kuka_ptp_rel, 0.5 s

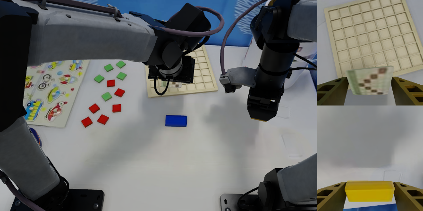R joints 2 87 57 -63 7 -68, 237 -240 70, -5 -12 -99, 95 -32 -1, 59. L joints -45 100 67 -29 -19 -34, 330 -21 85, 54 -7 -84, -12 -99 1, 56. Camera -81 -12 539, 55 4 -83, 4 -100 -3

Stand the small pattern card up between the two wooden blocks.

R: PTP_REL {A1 2.32, A2 2.84, A3 4.66, A4 -4.08, A5 -1.47, A6 22.98}
R: GRIP(55.0)
L: PTP_REL {A1 -10.67, A2 -7.45, A3 -18.53, A4 24.26, A5 -19.24, A6 0.14}
L: GRIP(53.2)
